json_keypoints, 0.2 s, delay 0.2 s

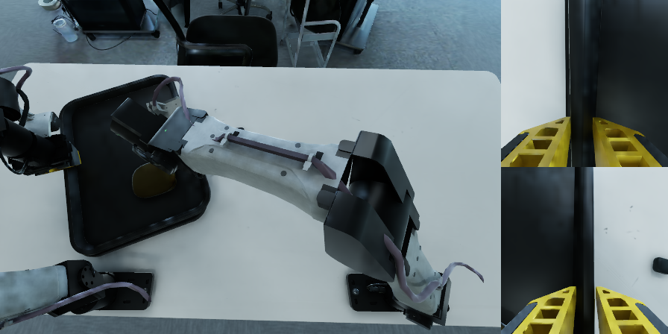R 321 145 85, 57 13 -81, 38 -92 12, 16. L 269 437 76, 14 16 -98, 38 -92 -10, 17. Camera 60 0 548, 39 0 -92, 0 -100 0
{"right": {"points": [253.4, 129.6, 182.2, 314.4, 161.8, 82.4, 328.1, 128.7, 86.7]}, "left": {"points": [252.2, 417.5, 192.7, 276.2, 420.0, 73.7, 262.1, 454.3, 77.4]}}

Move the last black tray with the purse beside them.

{"right": {"points": [250.5, 145.4, 163.3, 310.7, 167.9, 61.5, 318.0, 149.4, 63.6]}, "left": {"points": [251.5, 429.6, 177.8, 269.4, 439.1, 59.1, 262.4, 457.7, 61.2]}}
